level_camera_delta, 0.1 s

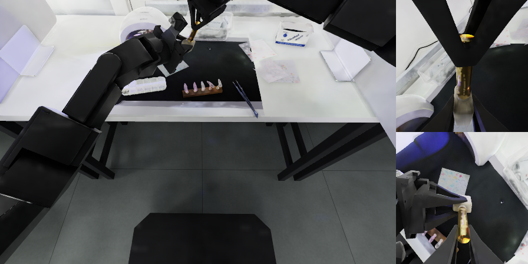R -1 246 454, -35 89 29, 62 -1 78, 14. L -30 311 470, 63 28 72, 59 44 -68, 20. Base. Camera 390, 0 86 50, 100 -1 0

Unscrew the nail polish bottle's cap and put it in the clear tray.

R499501500506484496486 L500499500500501500488 B500500500
